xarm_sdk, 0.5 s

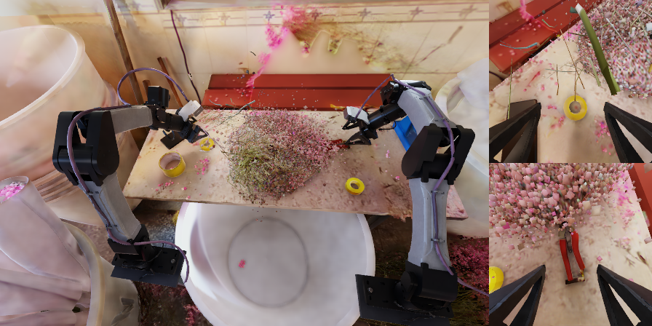R 507 -262 72, -1 64 -77, 100 0 -1, 71. L 472 300 107, 49 -51 -70, -72 -70 1, 89. Camera -82 -2 725, 54 14 -83, 14 -99 -7
right.set_servo_cartesian([507.1, -262.3, 72.3, -179.4, -40.0, 89.7])
right.set_gripper_position(674)
left.set_servo_cartesian([472.2, 300.4, 107.2, 179.5, -45.2, -45.3])
left.set_gripper_position(840)

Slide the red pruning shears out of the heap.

right.set_servo_cartesian([510.9, -236.6, 17.6, -179.4, -39.7, 91.9])
right.set_gripper_position(668)
left.set_servo_cartesian([472.2, 300.4, 107.4, 179.5, -45.2, -45.3])
left.set_gripper_position(850)
